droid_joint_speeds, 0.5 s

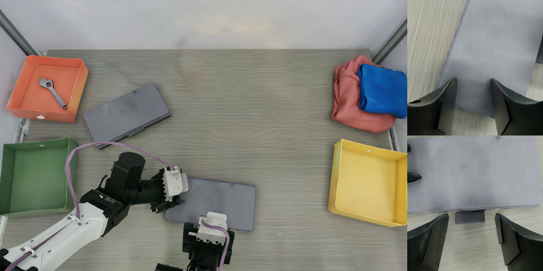R joints 77 105 63 -44 56 84, 188 -19 69, 81 -15 -56, -17 -99 1, 62. L joints -27 94 42 4 41 36, 288 60 57, 17 -81 -56, -98 -21 0, 45. Camera 135 -7 863, 37 1 -93, 1 -100 0

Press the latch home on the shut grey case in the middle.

[0.03, 0.01, -0.06, 0.14, 0.04, -0.08, 0.70, 0.00, 0.00, 0.01, -0.03, -0.01, 0.01, 0.52]
